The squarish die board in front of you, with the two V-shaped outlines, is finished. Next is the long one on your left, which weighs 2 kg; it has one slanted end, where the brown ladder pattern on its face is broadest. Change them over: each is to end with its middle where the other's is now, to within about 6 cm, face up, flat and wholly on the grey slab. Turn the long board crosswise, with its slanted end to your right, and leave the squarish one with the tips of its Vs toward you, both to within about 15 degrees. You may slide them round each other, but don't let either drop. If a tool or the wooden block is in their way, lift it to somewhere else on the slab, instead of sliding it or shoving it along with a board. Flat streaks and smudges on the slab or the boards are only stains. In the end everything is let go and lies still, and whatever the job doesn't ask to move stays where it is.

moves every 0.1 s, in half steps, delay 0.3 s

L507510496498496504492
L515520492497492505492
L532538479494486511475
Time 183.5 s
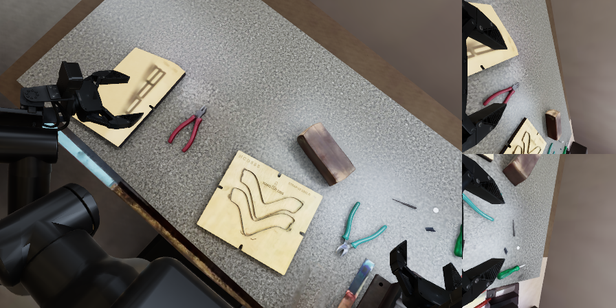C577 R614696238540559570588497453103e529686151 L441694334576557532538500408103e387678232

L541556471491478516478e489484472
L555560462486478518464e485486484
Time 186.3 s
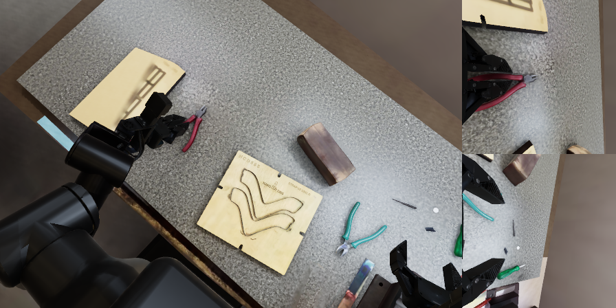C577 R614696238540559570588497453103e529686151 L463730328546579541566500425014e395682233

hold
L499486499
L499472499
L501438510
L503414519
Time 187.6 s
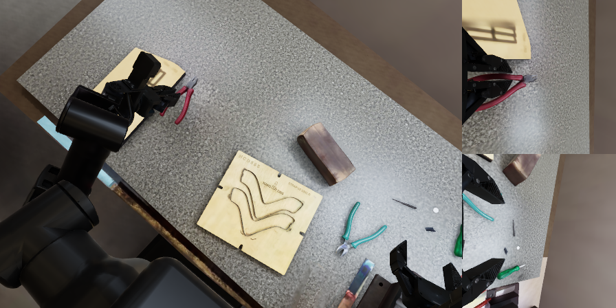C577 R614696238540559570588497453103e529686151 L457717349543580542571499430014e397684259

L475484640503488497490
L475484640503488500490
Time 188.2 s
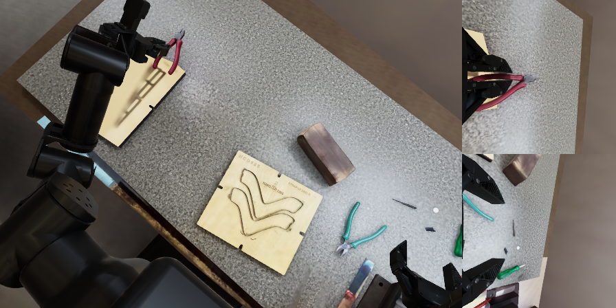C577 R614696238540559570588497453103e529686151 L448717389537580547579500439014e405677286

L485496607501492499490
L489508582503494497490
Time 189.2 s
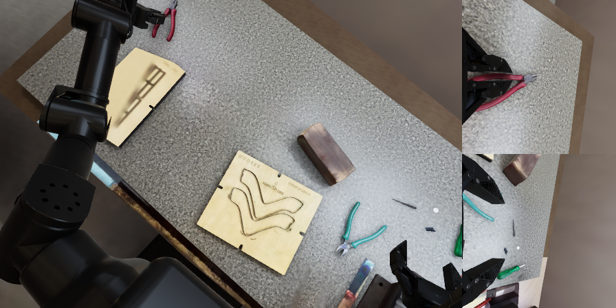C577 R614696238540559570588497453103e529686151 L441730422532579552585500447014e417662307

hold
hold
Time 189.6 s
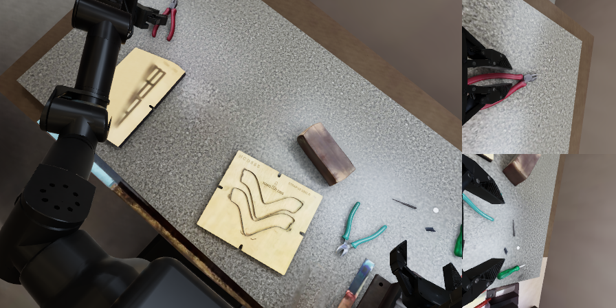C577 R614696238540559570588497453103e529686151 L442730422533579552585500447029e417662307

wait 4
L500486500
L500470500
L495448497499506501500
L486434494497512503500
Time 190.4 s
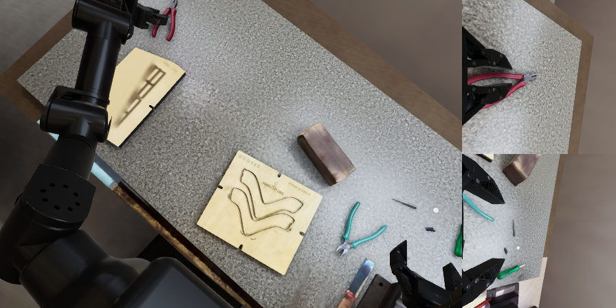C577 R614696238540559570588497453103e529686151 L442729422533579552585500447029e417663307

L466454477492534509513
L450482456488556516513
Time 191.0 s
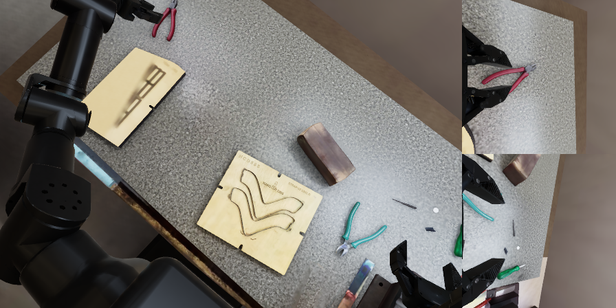C577 R614696238540559570588497453103e529686151 L439719414543583534564499423041e407655309

L426514440495570528522
L426512440498570528515
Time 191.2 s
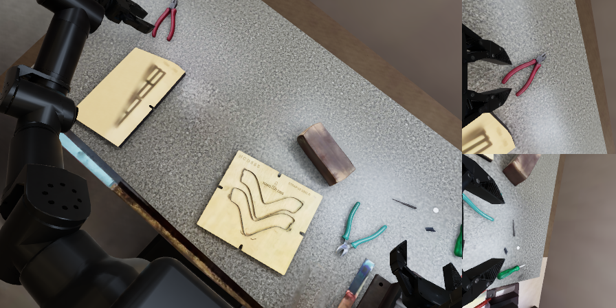C577 R614696238540559570588497453103e529686151 L432721407543588519541499409053e402650310

L428512440503570527521
L430514439504570526515
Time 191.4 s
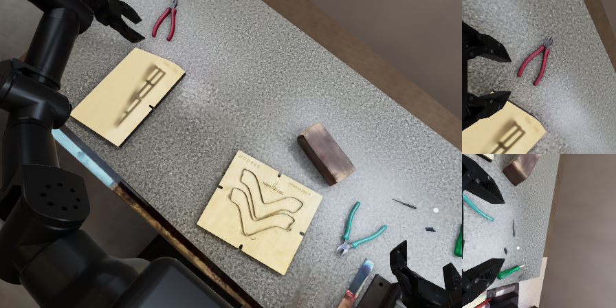C577 R614696238540559570588497453103e529686151 L427722402539592509522500402061e401647311

L427516439505568527521
L430516439507566526514
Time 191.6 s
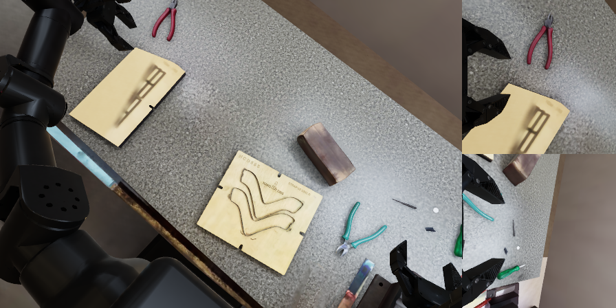C577 R614696238540559570588497453103e529686151 L420724394529596498489501401076e399645312

L443512454507550520513
L453512465505534514508
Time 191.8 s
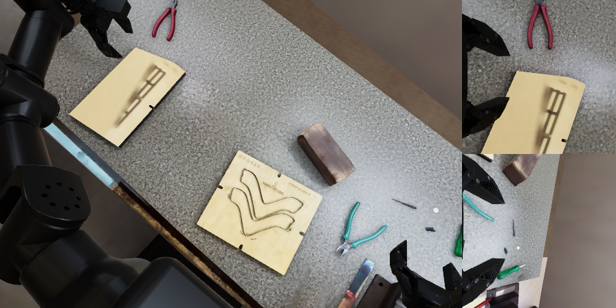C577 R614696238540559570588497453103e529686151 L414725388520598494464502407087e396643311

L471506483502516509500
L483502493
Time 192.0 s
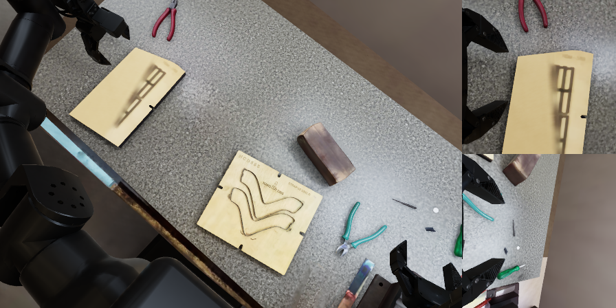C577 R614696238540559570588497453103e529686151 L409726383512599494444502417097e391642309

L493498501
L494496502
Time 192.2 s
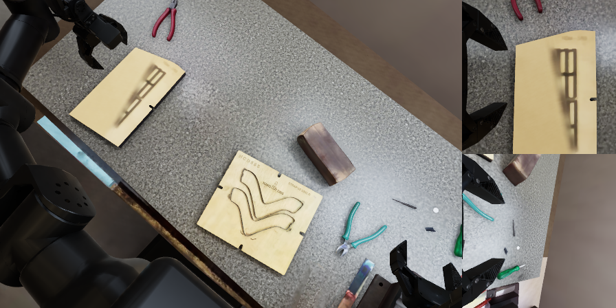C577 R614696238540559570588497453103e529686151 L406727380508600494436501423102e388640308

L494496502
L494496502
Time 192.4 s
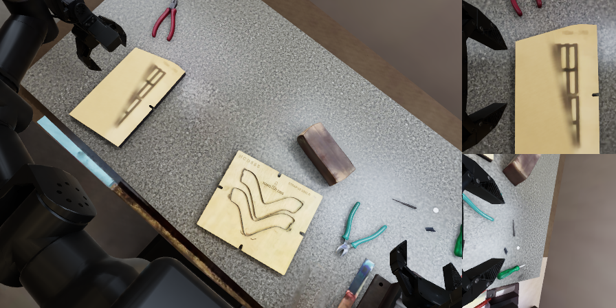C577 R614696238540559570588497453103e529686151 L405728380507600494435500424103e387640307

hold
hold
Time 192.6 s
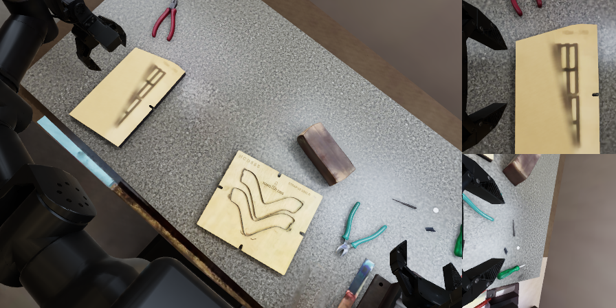C577 R614696238540559570588497453103e529686151 L405728380507600494435500424103e387640307

hold
L500514500
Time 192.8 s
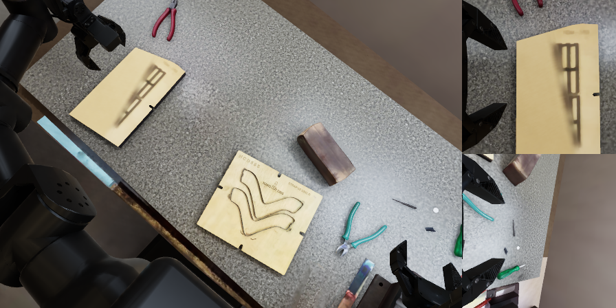C577 R614696238540559570588497453103e529686151 L404727380506600494435500424103e387640307

L500528500
L507548493
L510556494
L528540486499504499500
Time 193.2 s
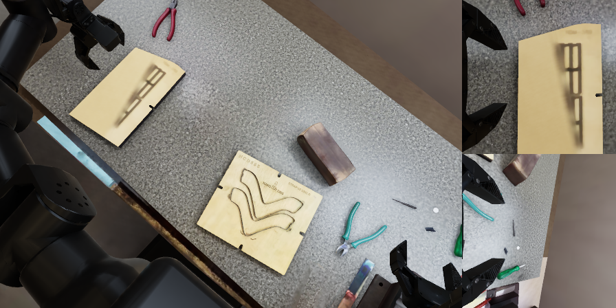C577 R614696238540559570588497453103e529686151 L403728380506600495436500424103e388640307

L545518484500506497500
L562506480499520499500
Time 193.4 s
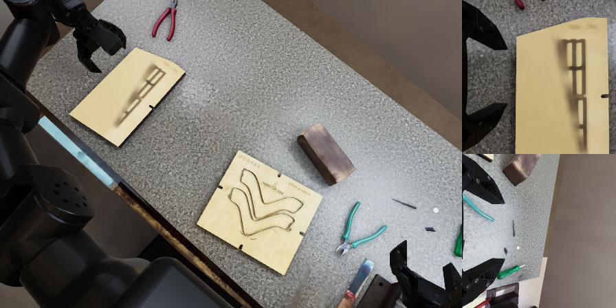C577 R614696238540559570588497453103e529686151 L403733380505600495435500424103e390643308

L575506476497532500500
L595506474499536499500
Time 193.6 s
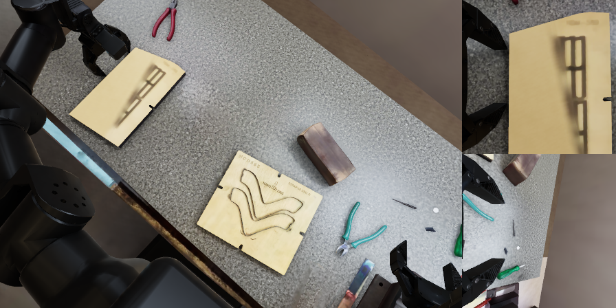C577 R614696238540559570588497453103e529686151 L406736379506600495435500424103e391644308

L602504474500536497500
L597502468499538499500
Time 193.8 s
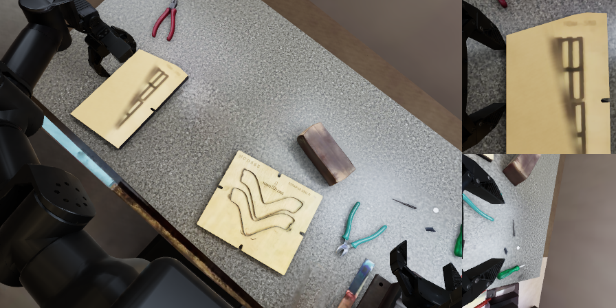C577 R614696238540559570588497453103e529686151 L411737378505600495429500429103e391645307

L594502465497538497500
L593502463497536497500
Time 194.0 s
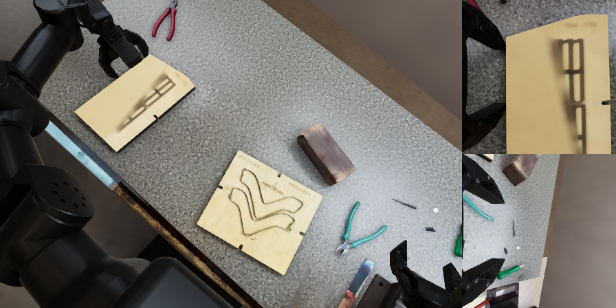C577 R614696238540559570588497453103e529686151 L420737376504600494421500438103e393646308

L590502460499536499500
L571502466500528497500
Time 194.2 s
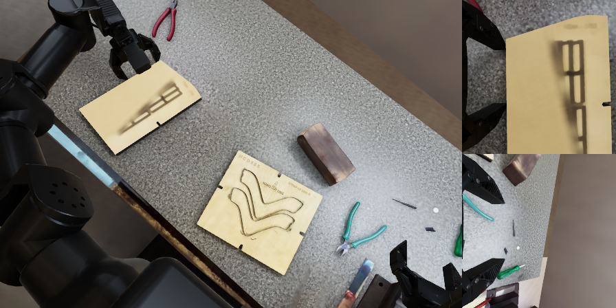C577 R614696238540559570588497453103e529686151 L428737373503600493414499449103e395647308

L550504472500520497500
L521504484500510500500
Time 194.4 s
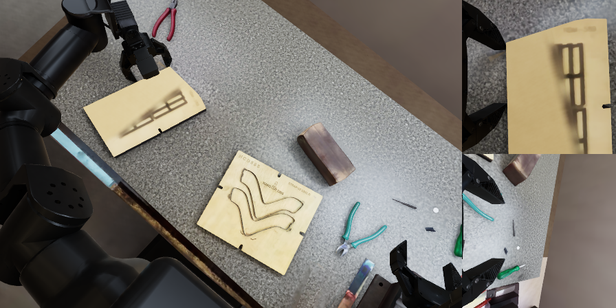C577 R614696238540559570588497453103e529686151 L434737370503600492410499457103e397649309

L512504489
L505504493
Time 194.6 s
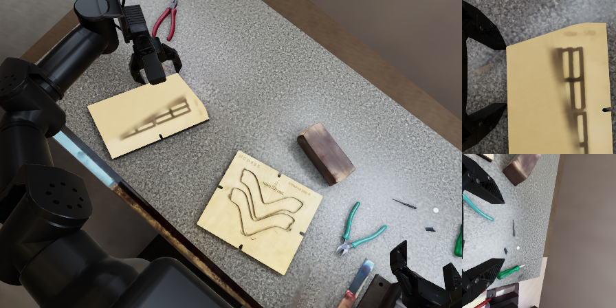C577 R614696238540559570588497453103e529686151 L442737367503600493406500467103e399650309

L505504493
L505504493
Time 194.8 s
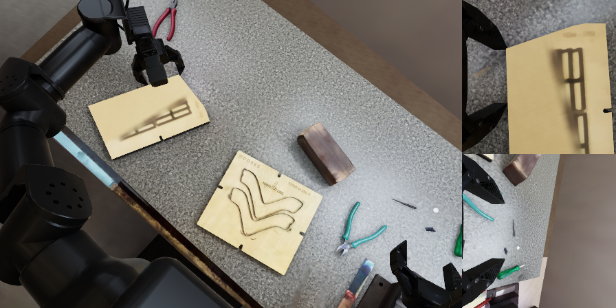C577 R614696238540559570588497453103e529686151 L444737366502600493405500469103e399650309

L505504493
L503504495
L503504495
hold
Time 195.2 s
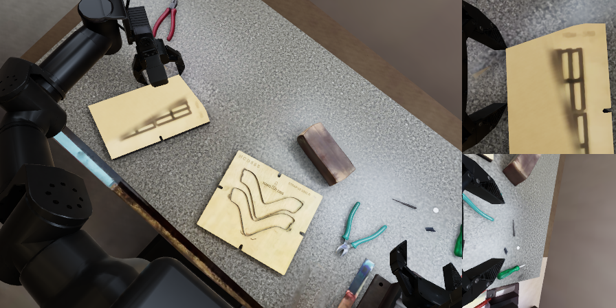C577 R614696238540559570588497453103e529686151 L444737366502600493405500470103e399650309

hold
hold
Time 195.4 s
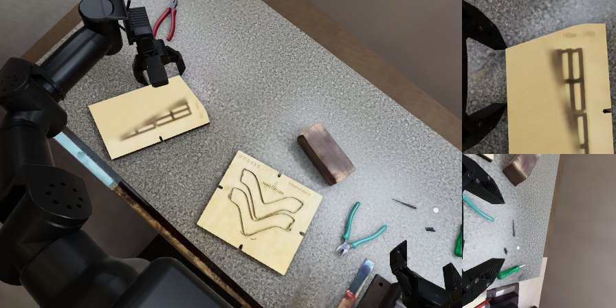C577 R614696238540559570588497453103e529686151 L445737365502600492405500470103e399651309

hold
hold
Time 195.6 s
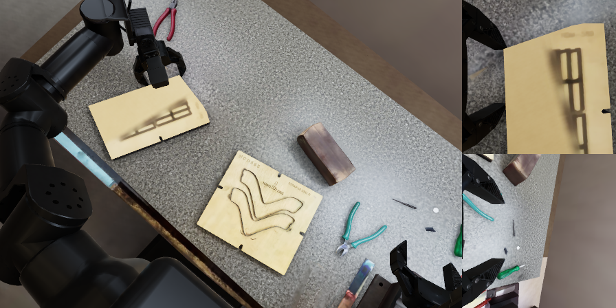C577 R614696238540559570588497453103e529686151 L445737365502600492404500471103e399651309

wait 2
L497486508
L494472514
L491448514
L490432506503496500500
L467452478511486503500
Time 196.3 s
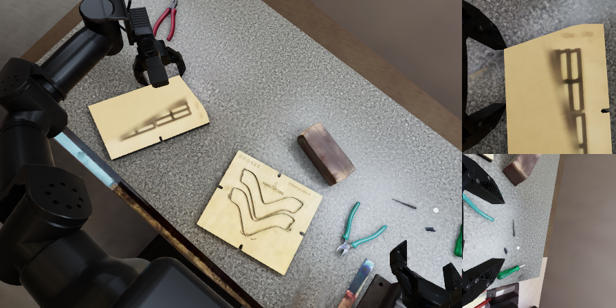C577 R614696238540559570588497453103e529686151 L444736365502600492404500471103e399650309

L445478453517482507500
L442502447509492510500
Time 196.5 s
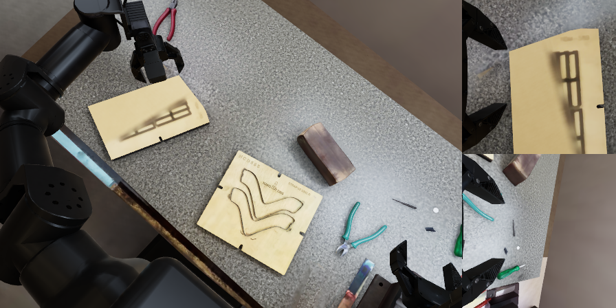C577 R614696238540559570588497453103e529686151 L444731366502600492405500470103e397648309

L458504446506494510500
L444510443509486513500
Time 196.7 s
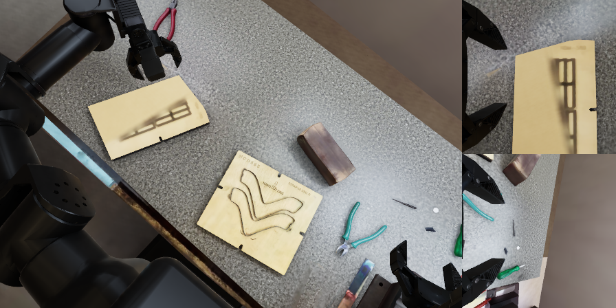C577 R614696238540559570588497453103e529686151 L443725365505600497407503463103e389642307

L400512418518480527500
L372508395517460528500e517356483
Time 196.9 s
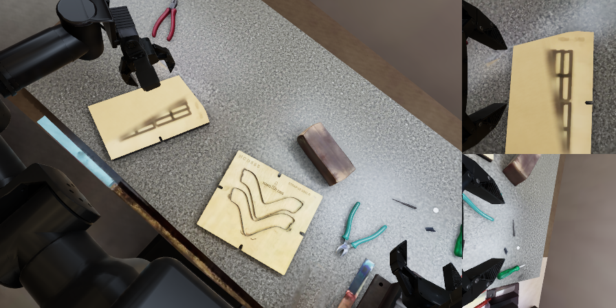C577 R614696238540559570588497453103e529686151 L440725360505600501409505458103e382629306

L394492393513444518500
L420490413511432512500
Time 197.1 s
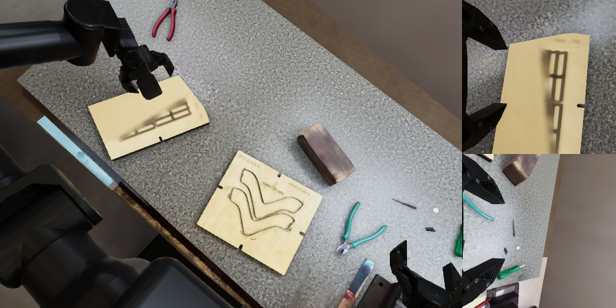C577 R614696238540559570588497453103e529686151 L436726355502600506412504452103e384608309

L433494418507428507500
L446496433504426502500
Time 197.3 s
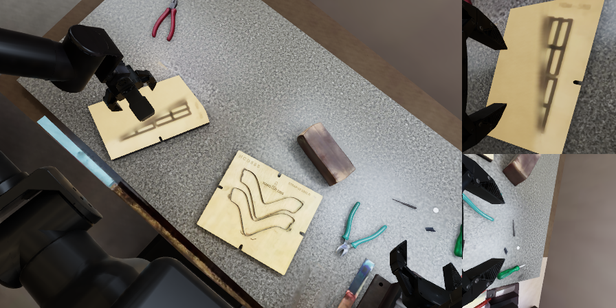C577 R614696238540559570588497453103e529686151 L423727344491599511422500437103e385595307

L456498438501424499500
L460498452503424497500
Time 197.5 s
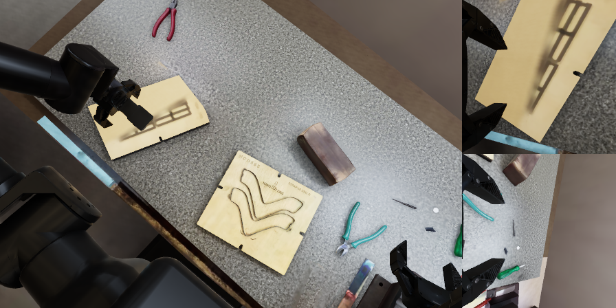C577 R614696238540559570588497453103e529686151 L413727335483598511442499419103e383593305

L463498455503424497500
L460498461503424500500
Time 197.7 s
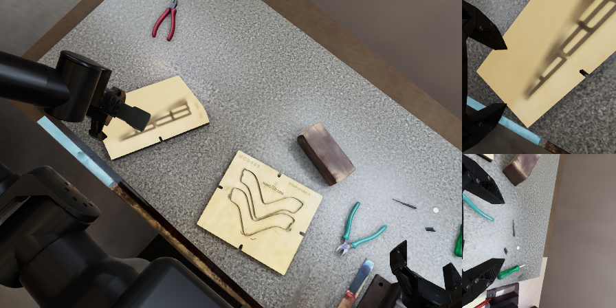C577 R614696238540559570588497453103e529686151 L407727327479598506467499406103e381593303

L458498462503424500500
L466498474504444499500
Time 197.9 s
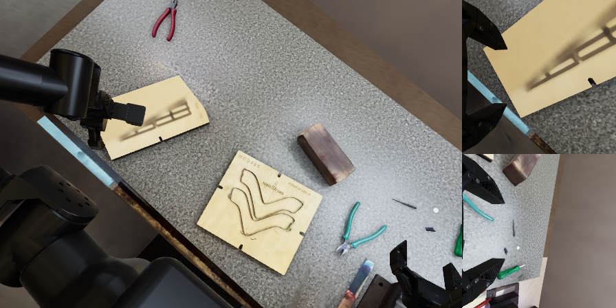C577 R614696238540559570588497453103e529686151 L402727320479598500495498400103e378595300

L472496490506462500500
L488498495503480500500
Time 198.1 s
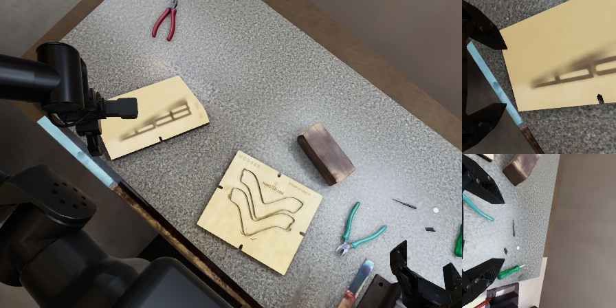C577 R614696238540559570588497453103e529686151 L398727314479598493523498403103e375595298

L496498504
L500498506
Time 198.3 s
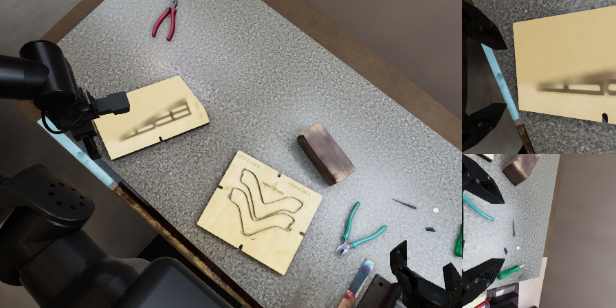C577 R614696238540559570588497453103e529686151 L395727312481598491540499408103e374594296

L500498506
L501500504
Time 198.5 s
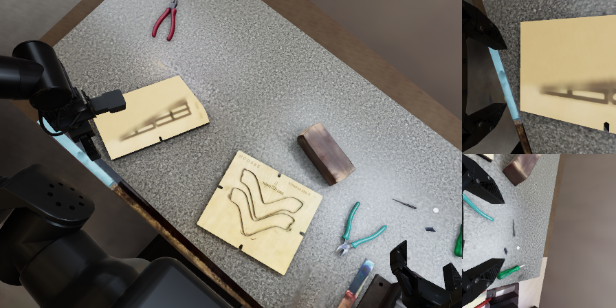C577 R614696238540559570588497453103e529686151 L394727311481598490545500411103e373593295

L501500504
hold
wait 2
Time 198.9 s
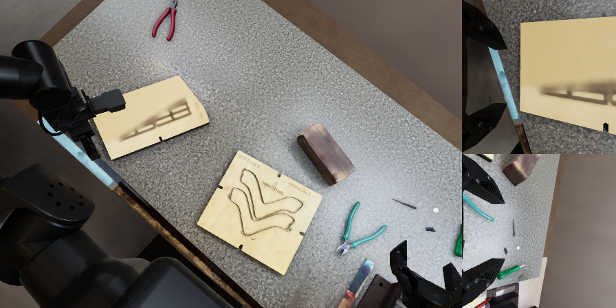C577 R614696238540559570588497453103e529686151 L394727311481598490545500411103e373593295

hold
R489506502496492501500 L500512500
R477512501493484504500 L499524499
R450528501480464507500 L500542494
R430540503471450510500 L502554493
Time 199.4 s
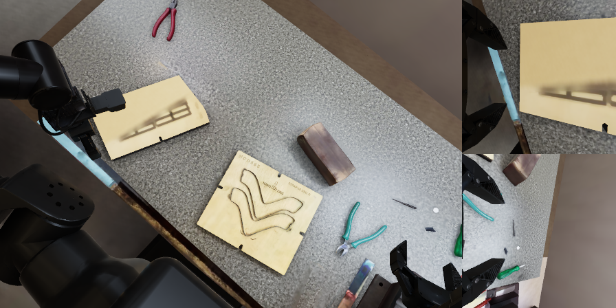C577 R614696238539560570588497453103e529685151 L394727312481598491545500411103e373593295

R419548499466440506500 L517542504
R412550500463434503500 L529522517499504499500
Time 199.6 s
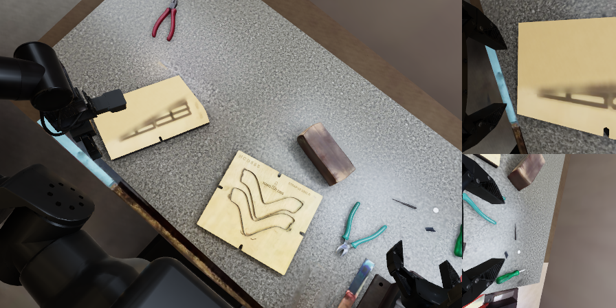C577 R612697239535561571591497458103e531684149 L394729312481598491545501411103e373594296

R409552500460432498500 L540508542500508494500
R411552502461434495500 L545504557502508493500
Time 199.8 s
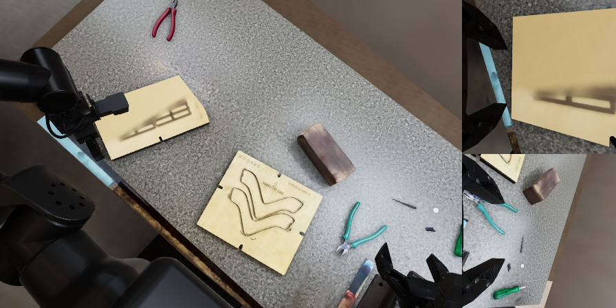C577 R602702240515571569598498481103e540678141 L394735312481598491545501411103e374599298

R409552503462434491500 L557504570505510490500
R412548503463432485500 L561502572505510490500
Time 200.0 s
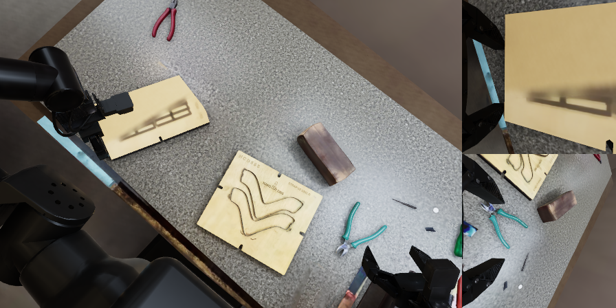C577 R592707240499580560600498505103e549671137 L395736314481598491544500410103e374603300

R410548505466432482500 L560502570503514489500
R412546506469432480500 L560502570505516488500
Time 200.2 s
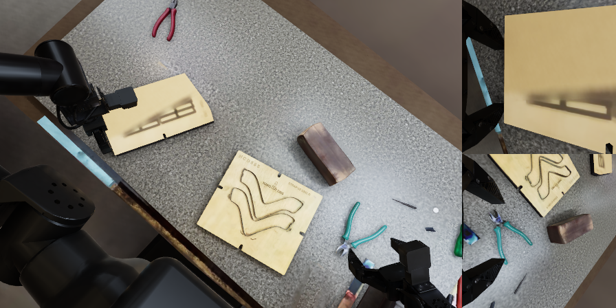C577 R583712240488587547596498529103e557664137 L399736320482598492541500409103e375605301

R415542506472436477500 L558502569503518489500
R420538509477440477500 L554502567502520490500
